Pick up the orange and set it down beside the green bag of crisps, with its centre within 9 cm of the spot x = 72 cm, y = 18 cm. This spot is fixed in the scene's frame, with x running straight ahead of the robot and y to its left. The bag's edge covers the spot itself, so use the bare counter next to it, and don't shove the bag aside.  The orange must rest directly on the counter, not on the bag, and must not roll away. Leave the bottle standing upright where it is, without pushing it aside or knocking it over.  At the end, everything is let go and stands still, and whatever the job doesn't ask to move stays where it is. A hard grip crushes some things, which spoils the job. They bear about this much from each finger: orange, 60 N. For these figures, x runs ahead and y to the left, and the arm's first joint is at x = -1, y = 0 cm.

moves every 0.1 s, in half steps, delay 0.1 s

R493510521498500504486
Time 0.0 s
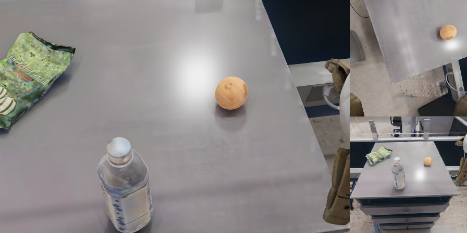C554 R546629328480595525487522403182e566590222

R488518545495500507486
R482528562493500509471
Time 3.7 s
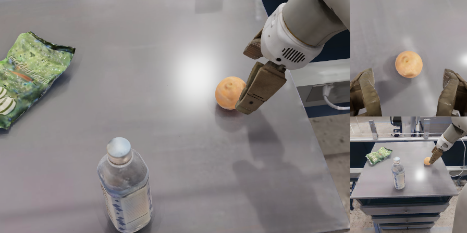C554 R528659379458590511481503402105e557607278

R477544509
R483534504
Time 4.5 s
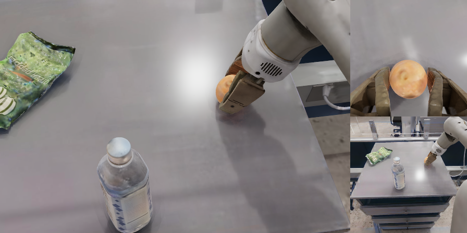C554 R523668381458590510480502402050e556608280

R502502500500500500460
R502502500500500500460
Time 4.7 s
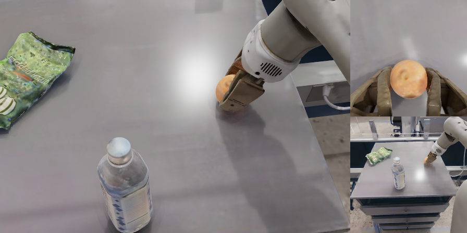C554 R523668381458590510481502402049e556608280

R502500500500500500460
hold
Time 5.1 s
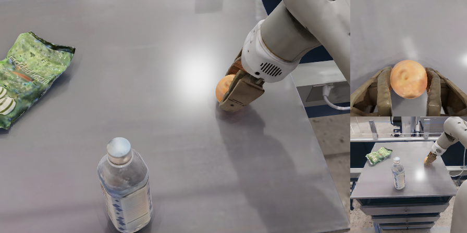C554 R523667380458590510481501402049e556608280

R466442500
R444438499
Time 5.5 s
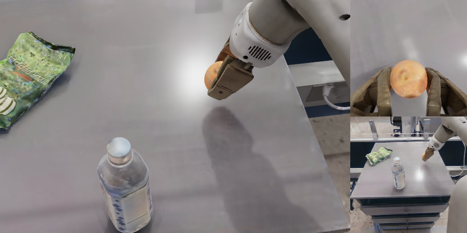C554 R516658380458590510481502402049e552607280

hold
hold
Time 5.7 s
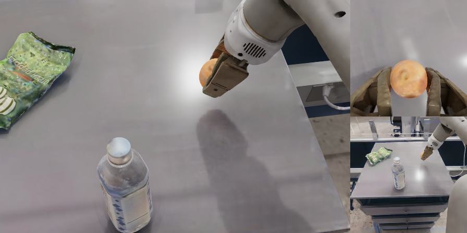C554 R516657380458590510481502402049e552607280

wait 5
R474500499
R448498499
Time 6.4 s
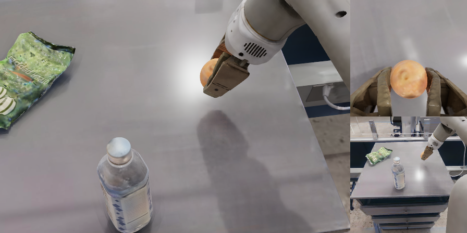C554 R515657380458590510480501402049e551606280

R426496499
R420496498500498502490
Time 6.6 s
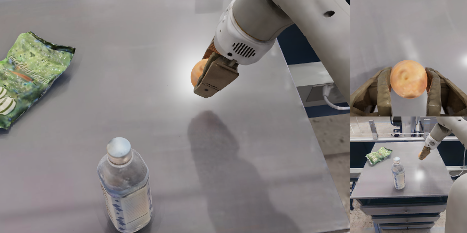C554 R508657380458590510480501402049e550606281

R428496499
R430498499
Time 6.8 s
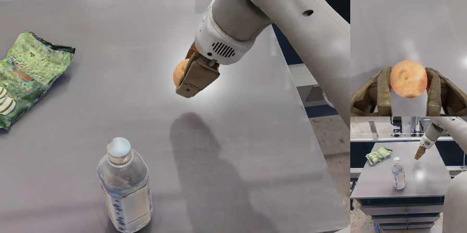C554 R501657380458590509480500402049e547605281

R426498499500498500490
R422498496
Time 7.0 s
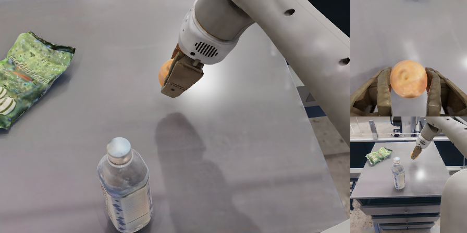C554 R495656379458590509480500402049e545605282

R422500498
R422500498
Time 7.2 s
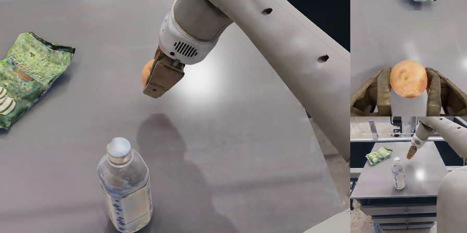C554 R488656379458590509480500402049e542605283

R424500498
R422502498
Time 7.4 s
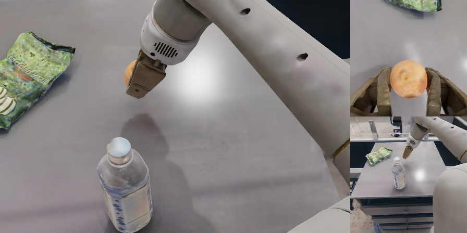C554 R480656379458590509480500402049e539605284

R420504498
R422506496
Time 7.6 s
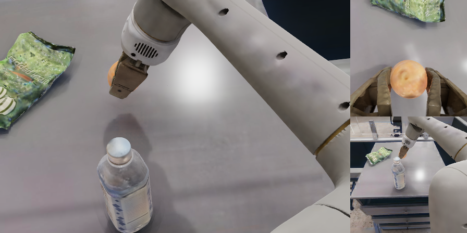C554 R473657379458590509480500402049e536605286

R424512496
R428516497
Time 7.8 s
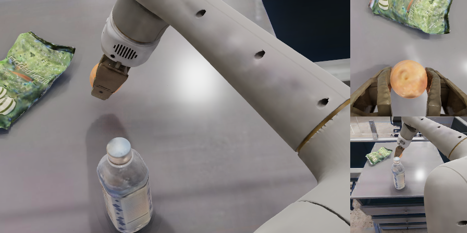C554 R466657379458590509480501402049e533605287

R432518497498496498490
R454514498
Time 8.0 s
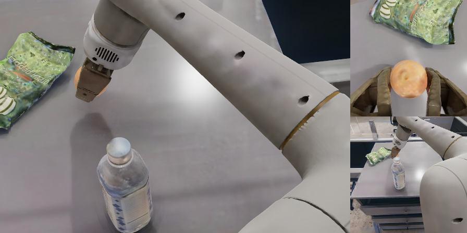C554 R460659378458590508481500402049e530605288

R468520500
R478524501
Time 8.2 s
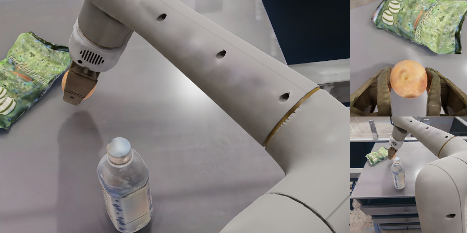C554 R457660378458591508481500402049e528606289

R476526499
R480522499
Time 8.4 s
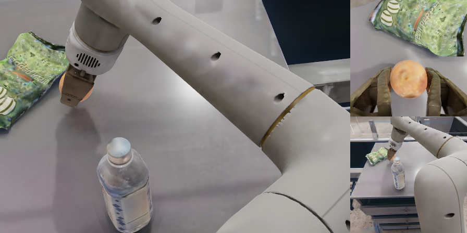C554 R455662378458591508481500402049e527606290

R484516500
R490516501
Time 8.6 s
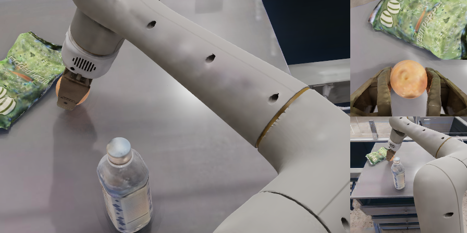C554 R454664378458591508481500402049e527606290

R492514501
R496514501
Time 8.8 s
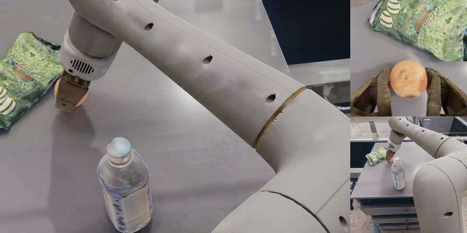C554 R453665378458591508482500402049e527606290

R496514501
R498516502
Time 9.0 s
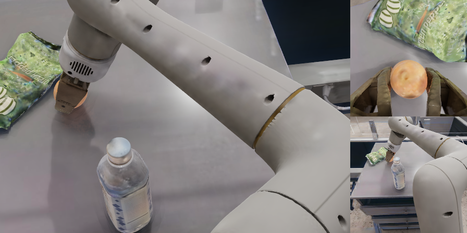C554 R453666378458591508482500402049e527606290

R500514502
R502508502
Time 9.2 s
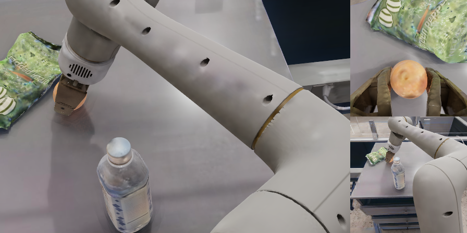C554 R452667378458591508482500402049e527607290

R500504502
hold
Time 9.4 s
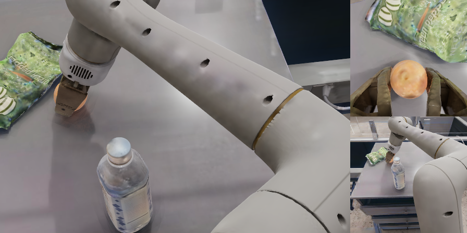C554 R452668378458591508482500402049e527607290

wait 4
R500500500502500500532
R500498500502500500532
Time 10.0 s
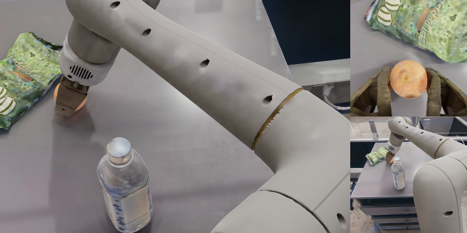C554 R452668378458591508482500402053e527607290

R508480497502500502527
R517466496502500502508
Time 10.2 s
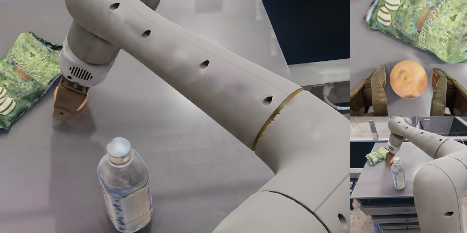C554 R453667378458590509482501402079e527606290

R529440494
R537424491
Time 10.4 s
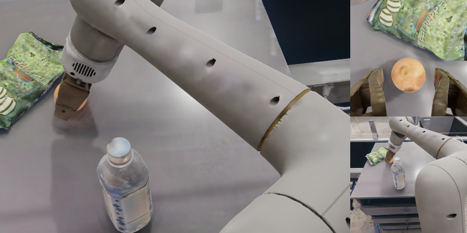C554 R455662377458590509482501402080e529605289

R544408489504502501500
R548402488506504503500
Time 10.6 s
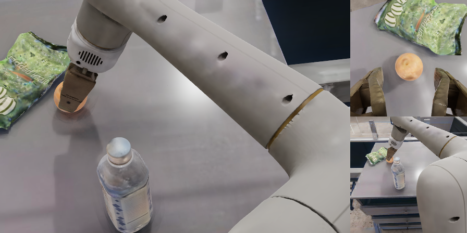C554 R459654377458590509481502402080e530604287

R529436492
R511474495
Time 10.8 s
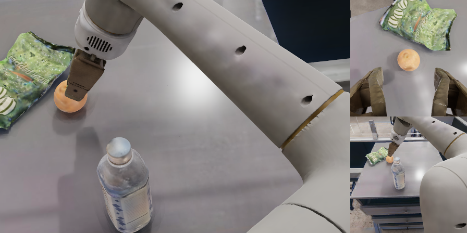C554 R463646376457589512480504402080e532603285

hold
hold
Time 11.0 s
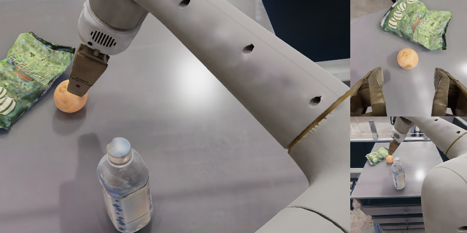C554 R463646376457589512480504402080e532602284

hold
hold
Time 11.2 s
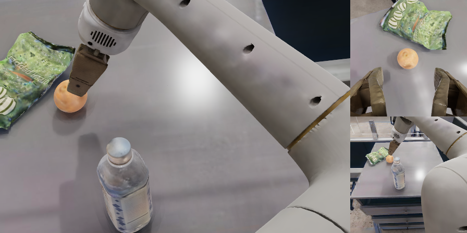C554 R463646376457589512480504402080e532602284

hold
hold
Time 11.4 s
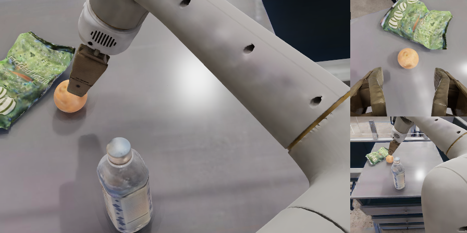C554 R463646376457589512480503402080e532602284

hold
hold
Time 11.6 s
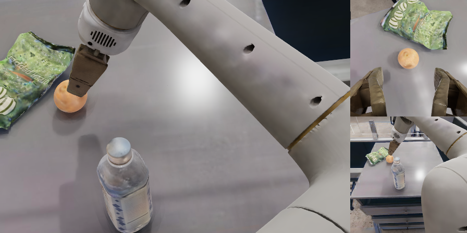C554 R463646375457589512480503402080e532602284

hold
hold
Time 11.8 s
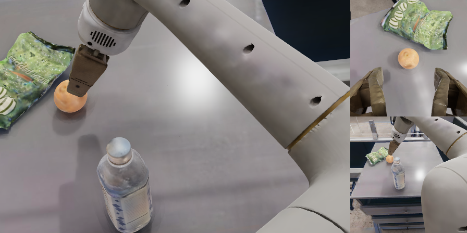C554 R463646375457589512480503402080e532602284

hold
hold
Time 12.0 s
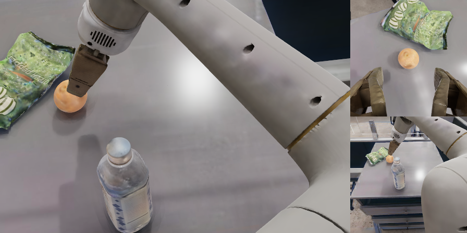C554 R463646375457589512480503402080e532602284

done
